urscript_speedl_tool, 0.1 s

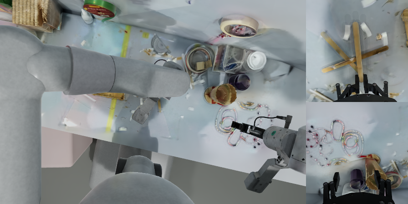R 327 653 -123, 1 100 -2, -96 2 27, 70. L 70 818 20, -1 100 1, -87 -1 50, 8. Camera 848, 6 100 -7, 100 -6 0

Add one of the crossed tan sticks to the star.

speedl(in_tool([0.000, 0.000, 0.000, 0.00, 0.00, 0.00]), a=5) # right
rq_move(0) # right
speedl(in_tool([-0.003, 0.010, 0.036, 0.07, -0.03, 0.17]), a=5) # left
rq_move(237) # left
